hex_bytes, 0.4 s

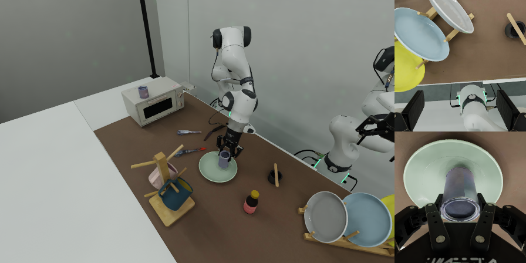R 144 707 599, -23 94 -24, 74 2 -67, 56. L 581 436 393, 0 100 0, -59 0 80, 87. Camera 787, 0 66 75, 100 0 0

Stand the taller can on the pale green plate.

8007FE801800800800D0380080080080080080001A
